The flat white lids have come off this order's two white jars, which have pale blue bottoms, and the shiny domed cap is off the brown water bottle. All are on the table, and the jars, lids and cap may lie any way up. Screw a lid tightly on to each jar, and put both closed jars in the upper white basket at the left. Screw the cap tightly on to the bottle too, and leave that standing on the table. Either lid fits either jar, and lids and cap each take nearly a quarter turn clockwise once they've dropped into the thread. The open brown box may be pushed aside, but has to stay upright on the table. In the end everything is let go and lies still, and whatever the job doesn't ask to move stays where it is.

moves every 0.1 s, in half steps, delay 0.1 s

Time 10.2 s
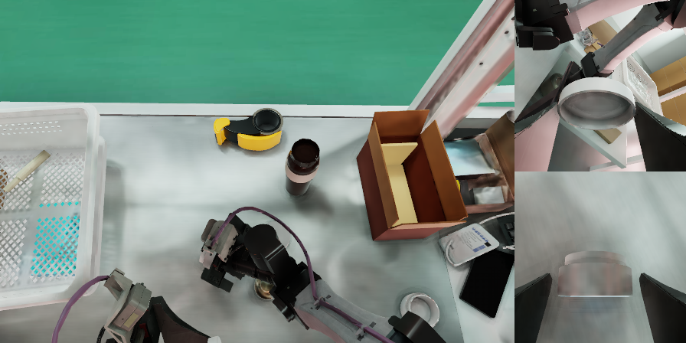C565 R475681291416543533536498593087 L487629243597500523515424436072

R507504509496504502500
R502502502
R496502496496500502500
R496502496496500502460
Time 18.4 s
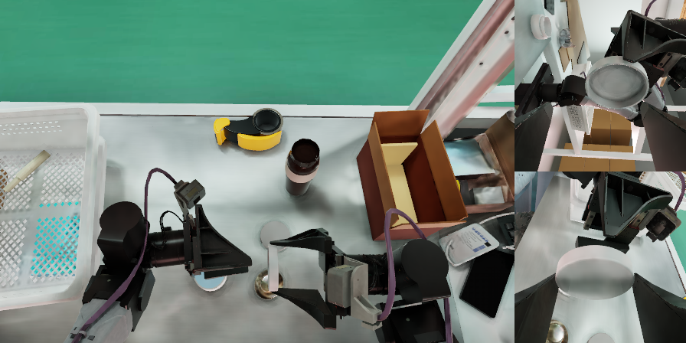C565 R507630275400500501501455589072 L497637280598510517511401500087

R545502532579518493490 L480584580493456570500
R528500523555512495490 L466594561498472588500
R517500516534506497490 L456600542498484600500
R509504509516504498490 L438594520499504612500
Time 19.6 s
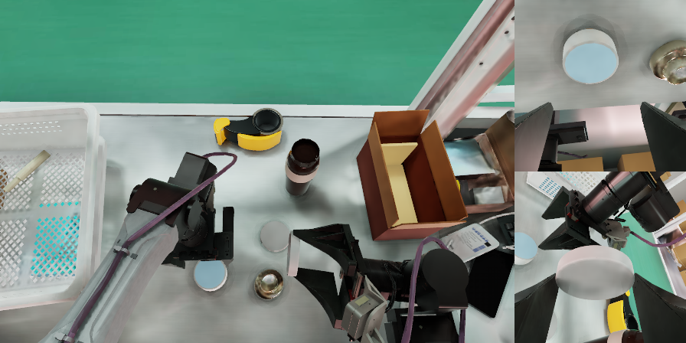C565 R514631280401500510506425565072 L474667285508600502600492502087

R502492504 L491556487493512515500
R500492502 L492544477489508511500
R500494502 L492534477489504509500
R500494502 L490526479489504507500
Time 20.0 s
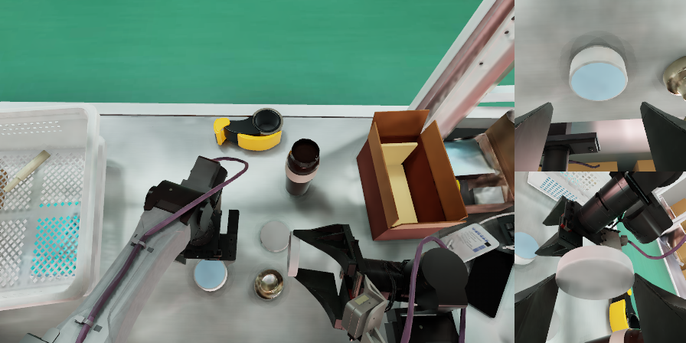C565 R514631280401500510506425566072 L474672286503600503600497497087

R500494500 L492526479489502507500
R500494500 L492526477489502507500
R500494500 L492524477489502507500
R500496502 L494520483491502505500
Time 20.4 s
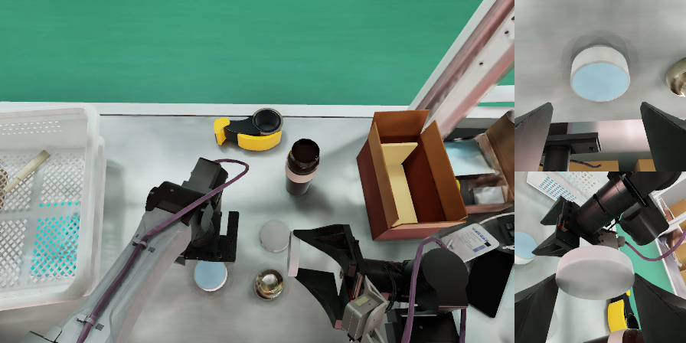C565 R514631280401500510506424565072 L473674285501600502600499496087

R500496502 L497510490
L499504494
hold
R500496502
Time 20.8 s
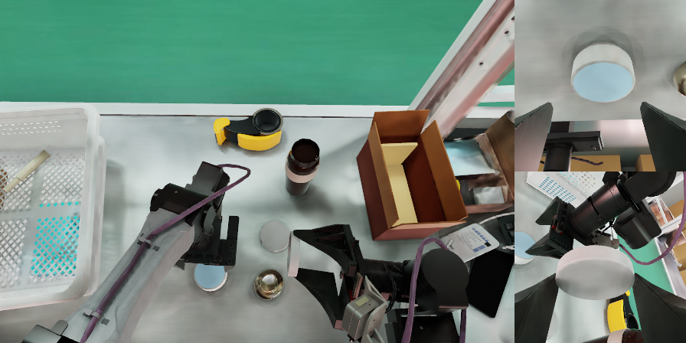C565 R514631280401500510506424565072 L473675284500600499600500496087

hold
hold
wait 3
R474502479504488500490 L506522497
R450502459510478499490 L513544493
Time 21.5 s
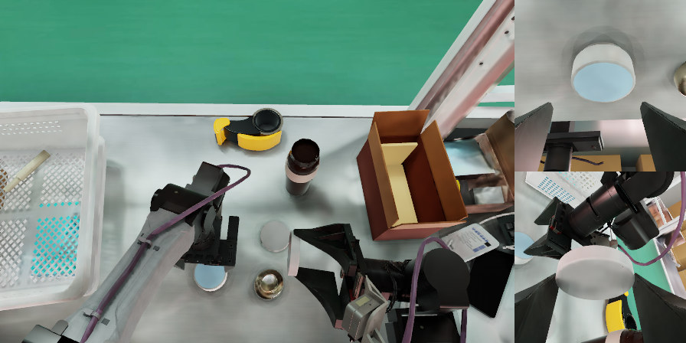C565 R514630280400500510506423564072 L473676284500600499600500495087

R439504446512472499490 L511558493
R441506446514472499490 L505560494
R463504464512482501490 L500544498
R482506480506492501490 L500528500
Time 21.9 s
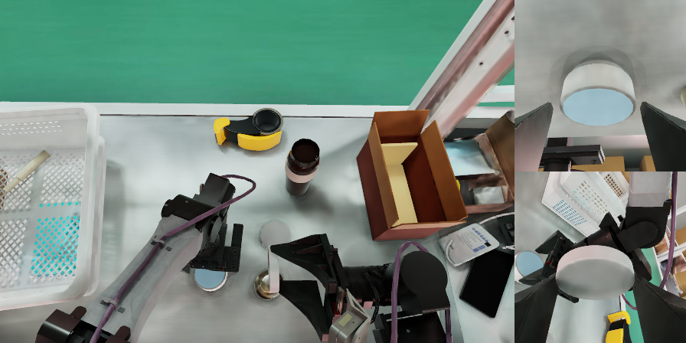C565 R505630273400500495497419559072 L474685282499600499600500493087

R495510491 L502510504
R497514492 L502504504
R497514492 L502500504
R497514492 L502500504
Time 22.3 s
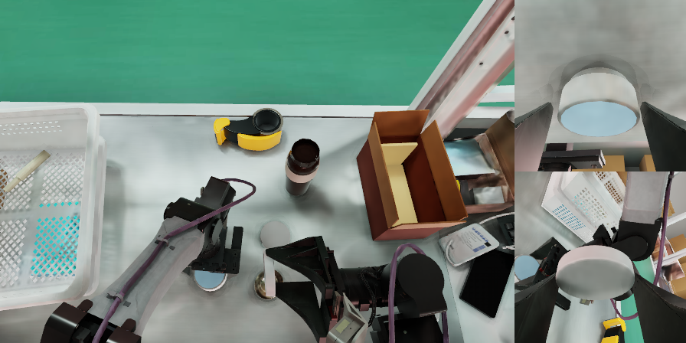C565 R504629272400500494497418557072 L474688282499600498600501493087

R497514492 L502500504502496498460
R499514494 L502498504502496498460
R498510496 L500498504500496500460
R500506498 L500500504500496500460
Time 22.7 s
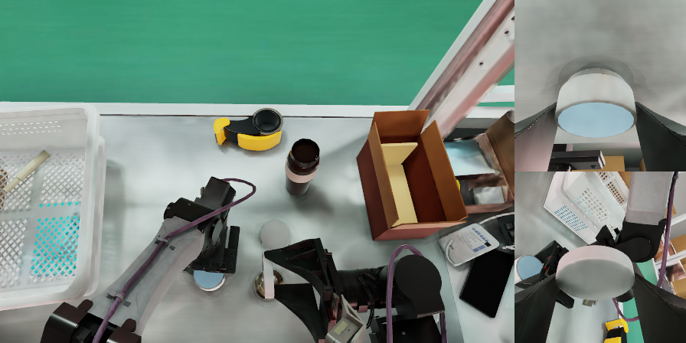C565 R503630271400500493496418557072 L474688282499600498600501493072

L505480507503494494460
L511462511505490488490
L532438525518478463490
L552416541530468439490
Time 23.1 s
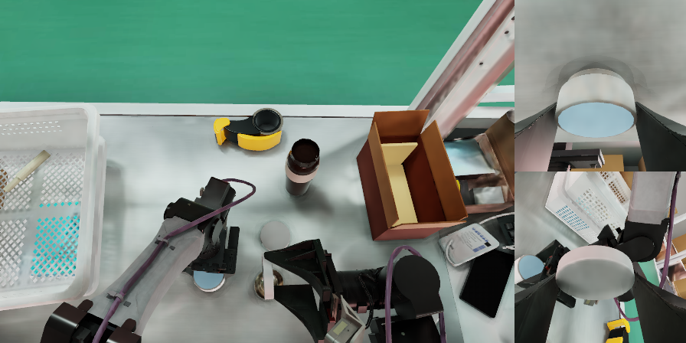C565 R503631271400500493496418558072 L474687282500600498600500495072

L567396553539460409490
L574388543536462393490
L576382525529476382490
L575368509528490376490
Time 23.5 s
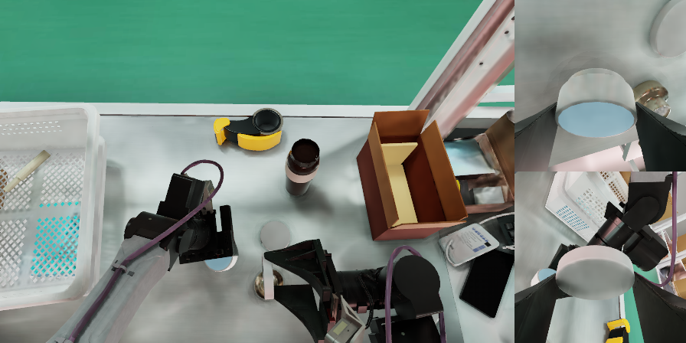C565 R503631271400500493496418558072 L481677292537589526591460508072

L565344488532510376490
L553326467535528381490
L536316437544550396490
L520318412547564412490
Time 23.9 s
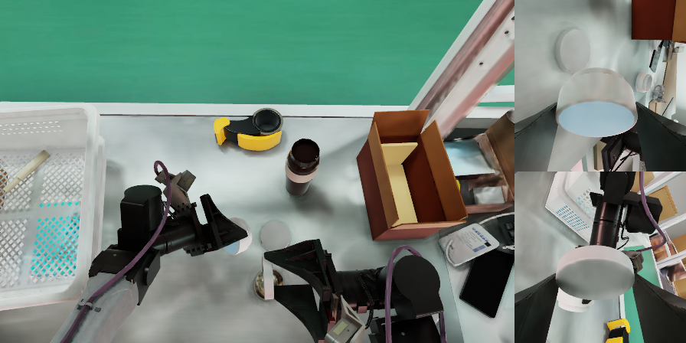C565 R503631271400500493496418558072 L489659298577545545554417490072

L509340388548572438490
L500366373544574460490
L507410380530564479490
L514446393515552489490
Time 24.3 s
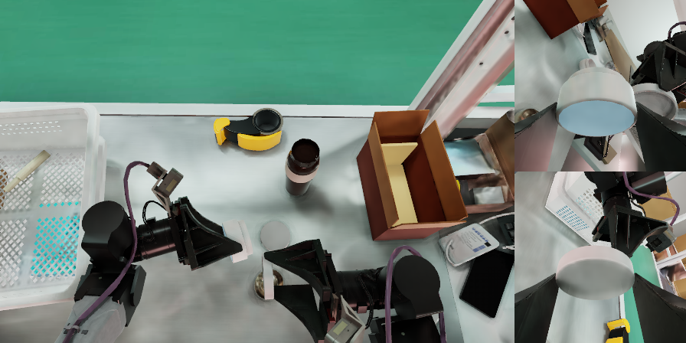C565 R503631271400500493496418558072 L491636287596505527518415450072

L516472419505538494490
L516478439502528498490
L510480459500518500490
L503478472506512499490
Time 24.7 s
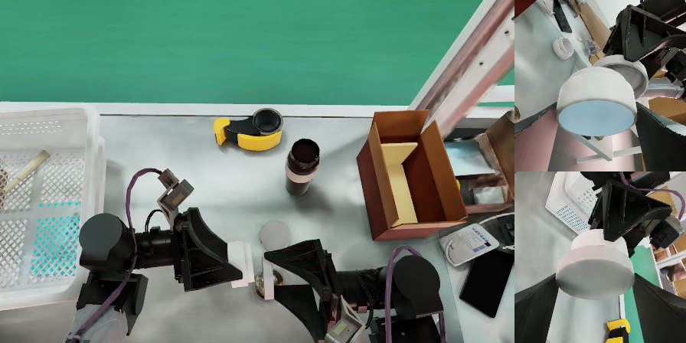C565 R503631271400500493496418558072 L494633278599501511507415448072

L500476480512508499490
L500480480508508499490
L500482482506508499490
L500482482508508499490
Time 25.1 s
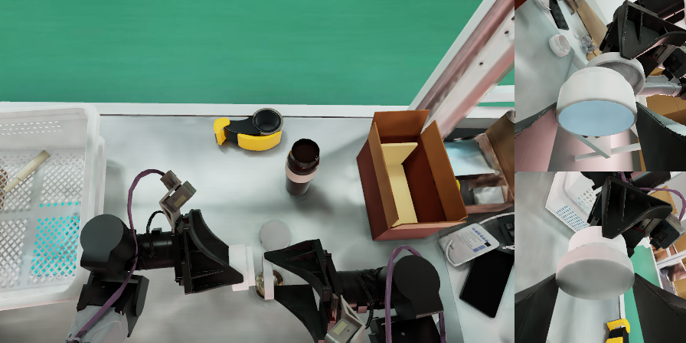C565 R503631271400500493496419558072 L494633277600501510506416446072

L500486484504506500490
L499490490
L498492496506502501490
L500496502506500501490
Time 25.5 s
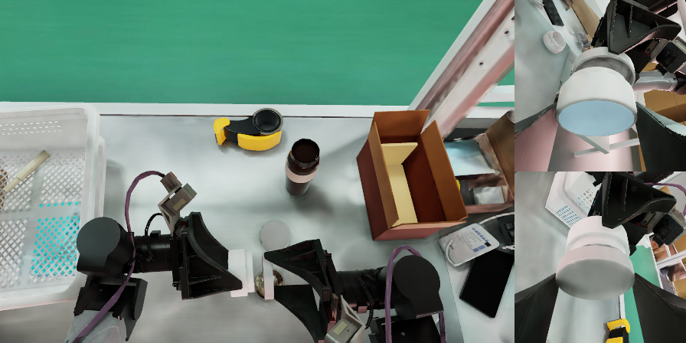C565 R503631271400500493496419558072 L494631274600501507504416446072

L500496504
L500496504
L500494504
L500494504
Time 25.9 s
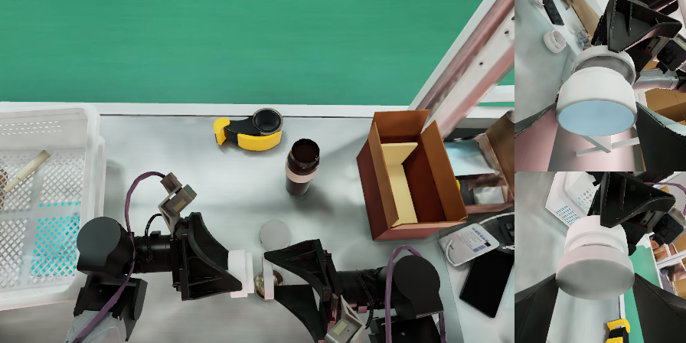C565 R503631271400500493496419558072 L494631274600501507504417445072

L500494504
L500494504
L500496504
hold
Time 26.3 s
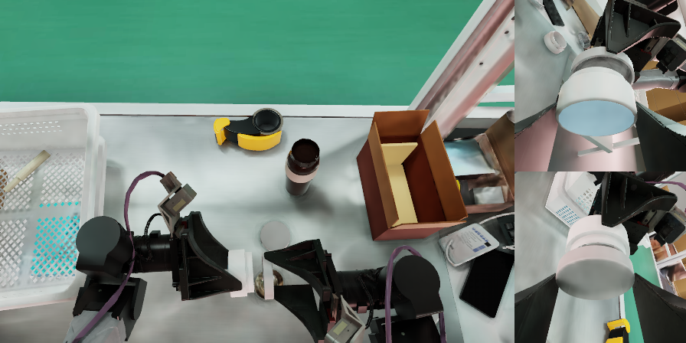C565 R503631271400500493496419558072 L494631274600501507504417444072

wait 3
R497498510 L502500504
R492498517 L505500507498494500490
R492496517 L507500507498494500490
R491488513 L509502507498494500490
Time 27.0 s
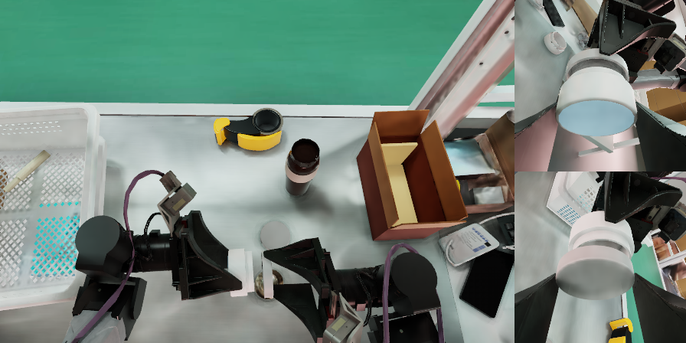C565 R503632272400500493496420560072 L494630275600501507504417444072

R485480511506502503490 L514500505
R481474512508504503490 L518500504
R479476512506504501490 L520500504
R477476512 L518500504
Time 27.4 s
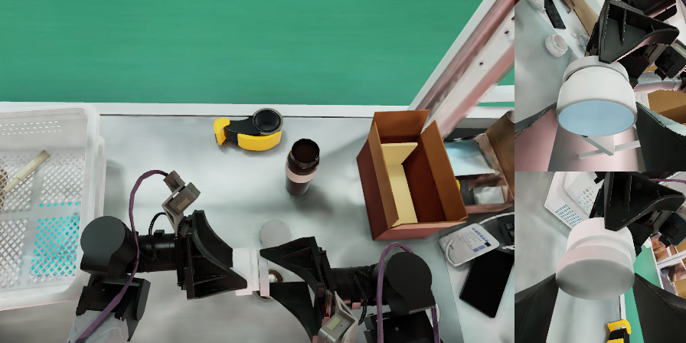C565 R502631273400500494496418558072 L496630275600501508505417444072

R477478506 L518500500
R482482502504498502490 L514500499
R484482500 L514500499
R484484500 L514500499
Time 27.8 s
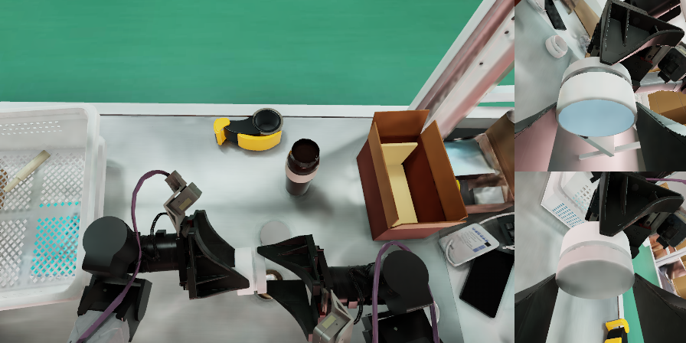C565 R501631273400500495497418558072 L496630275600501508505417444072

R486488499490496501490 L515502495510500501490
R486490497478496500490 L515502495520502502490
R486494495456496498490 L515502493544502502490
R487494493438496496490 L515500491564504504490
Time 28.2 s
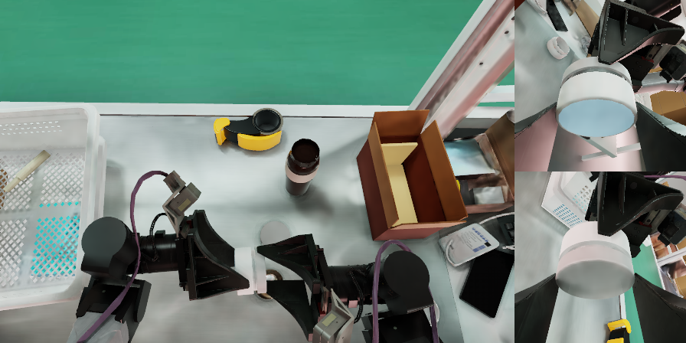C565 R500631273400500495497421561072 L496630275600501509506420441072

R487494491424496497490 L515500489576504505490
R489498489416496496490 L513502487582506506490
R489500491410494495490 L513502489586504506490
R489498493410494495490 L515504491586504506490
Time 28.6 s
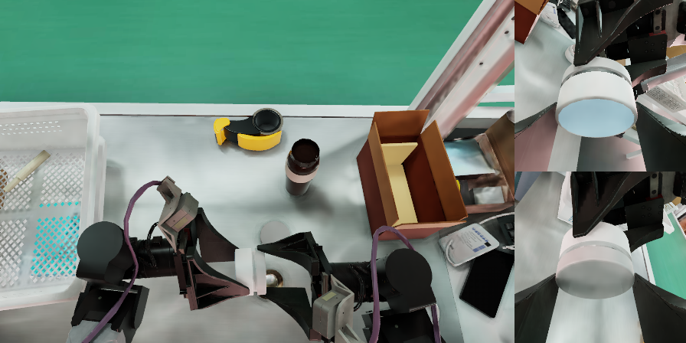C565 R500630273400500497497442581072 L496629274600500508507443418072

R491498493408494495490 L515504491588504506490
R491500491408494495490 L515506491588504506490
R493500491410494493490 L507506493586502504490
R493500493410494493490 L507506493586502504490
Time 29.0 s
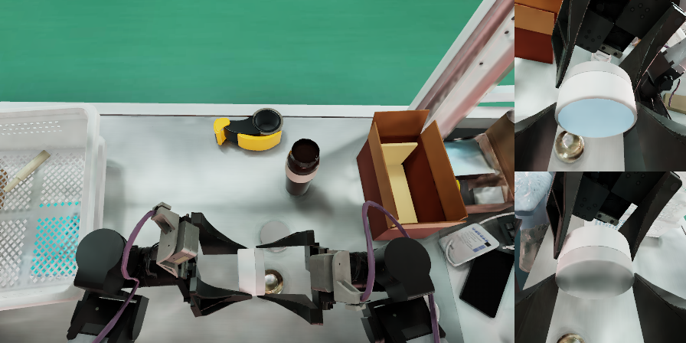C565 R500630273400499496496479598072 L497629273600501507507480402072

R492500495410494495490 L507506493584502504490
R492500495410496495490 L507504493584500504490
R492500495408496493490 L509502495584500506490
R492498495410496493490 L508500497586500506490
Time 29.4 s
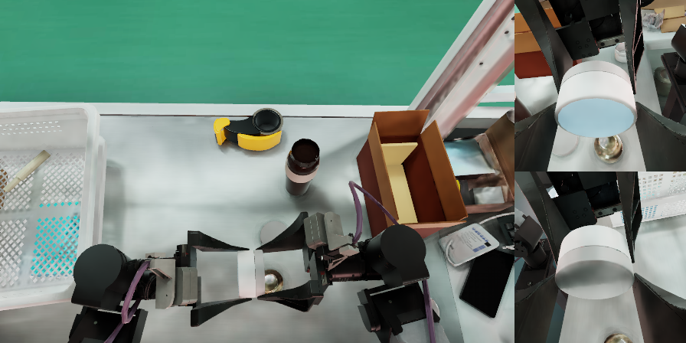C565 R500631272400500495495519598072 L497630272600500506506518402072

R492496497412498494490 L508500501590500505490
R492498499410498493490 L506502503592498505490
R492498501410498495490 L506502505592498505490
R500500500500500500490 L500500500500500500490
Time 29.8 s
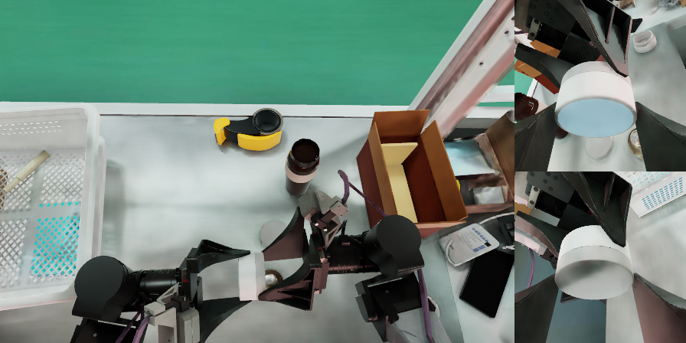C565 R500631272400500494495552585072 L498631271600500505504551414072

R500500500500500500490 L500500500500500500490
hold
hold
hold
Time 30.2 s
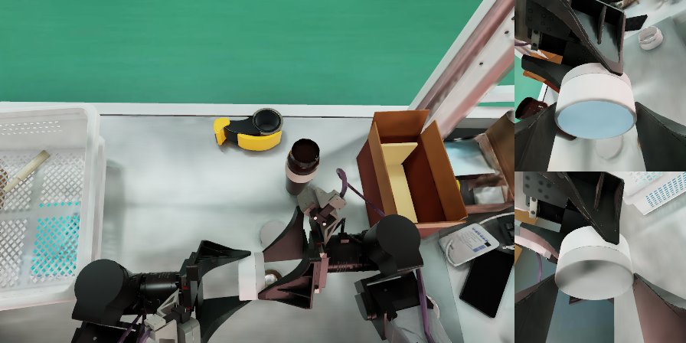C565 R500631272400500494495556583072 L498630271600500505504555417072

L500500504
R498502502492500499490 L502500502510498501490
R496502502480500498490 L502502502520500502490
R496502502480500498490 L502502500518500502490
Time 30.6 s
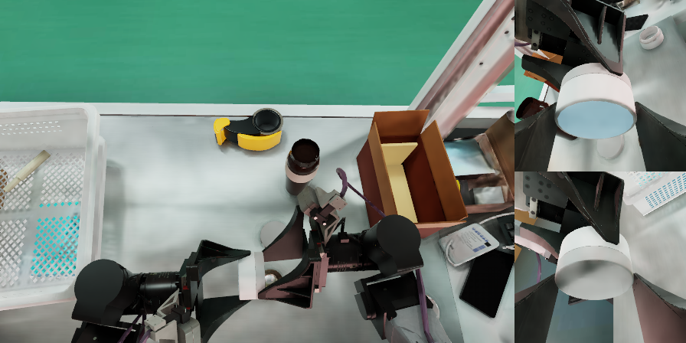C565 R500631272400500494495556583072 L498630271600500505504556417072

R496500500482500498490 L502500500518500500490
R496498500482500498490 L504498500518500500490
R496498500482500498490 L502500498516500500490
R496498500482500498490 L502500500516500502490
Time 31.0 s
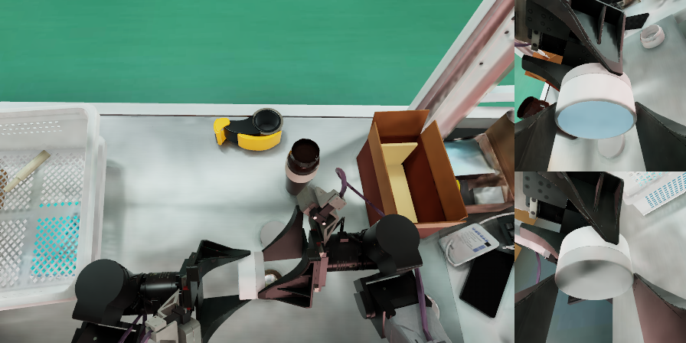C565 R500632272400499494495556583072 L498631271600501506504556418072

R496498500482500498490 L502500500516500502490
R496498500482500498490 L502498500516502500490
R498496500484500498490 L502498500516502500490
R498496500486500499490 L502500500512502501490
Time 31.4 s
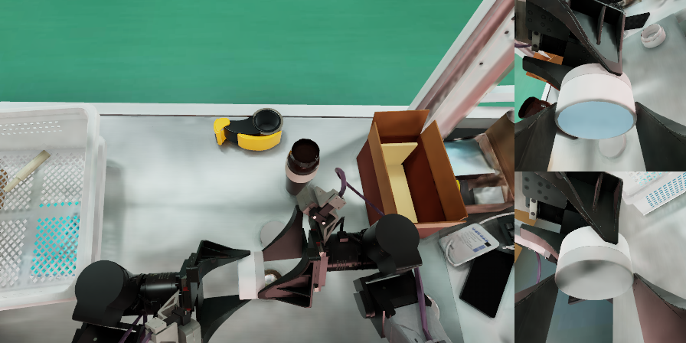C565 R500632272400499494495556583072 L498631271600500506504558419072

R498498500486500499490 L502502500510500501490
R498498500486500499490 L502500500510500501490
R498496498488500499490 L502500498510502501490
R498496498490500499490 L502500500508500501490
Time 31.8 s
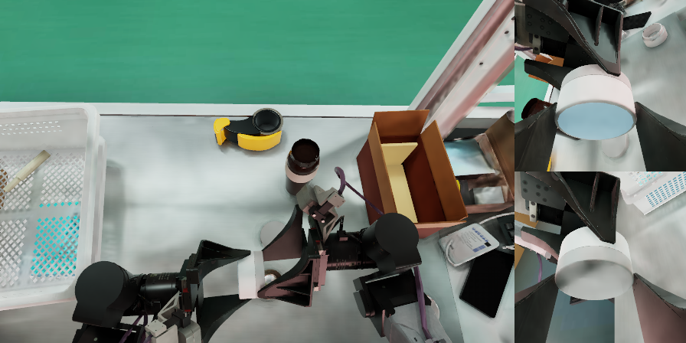C565 R500632273400500494495558582072 L498631271600500506504560420072

R498496498492500501490 L502500500506500501490
R498496498492500501490
R498498496492500499490
R498500496492500499490
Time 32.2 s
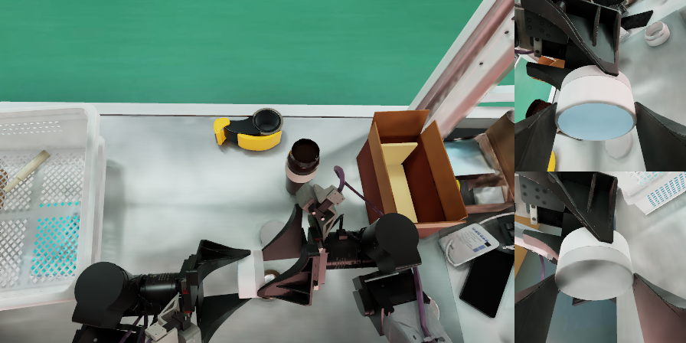C565 R500631273400499494495559580072 L498630271600500506504562421072

hold
hold
R498500496
R500500496496500500516
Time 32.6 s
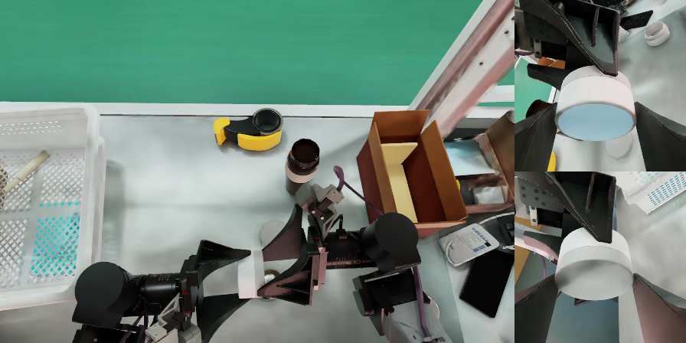C565 R500631273400499494495561579072 L498630271600500506504562422072

R500500496496500500516
R504500496498500500513 L496502500
R510498501514500501500 L488508499486498501490
R519504508518504502500 L478508502480496500490
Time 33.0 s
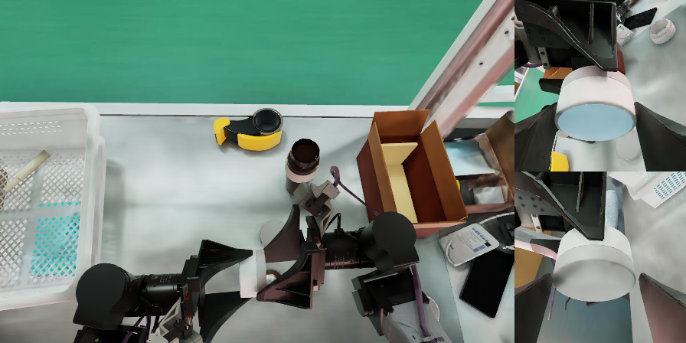C565 R499631272400500494495569573086 L499629271600500505503569427072

R529508513520506500500 L467508507476494500490
R543530534523526492500 L444500537462478498490
R553550551532542485500 L426492559450464497490
R568564563557550467500 L401468585440444494490
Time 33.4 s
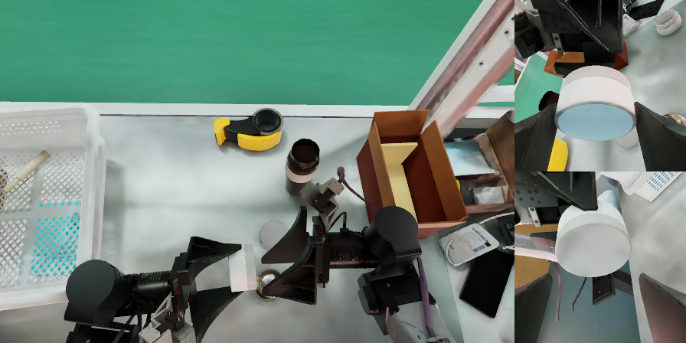C565 R503635274400503501503576565086 L493630275599501513509564424072

R578578568571554449500 L384454603434430492490
R596584563590542424500 L366448604433418488490
R615580563597530405500 L354448599431412483490
R640572553595506387500 L341452585430408479490
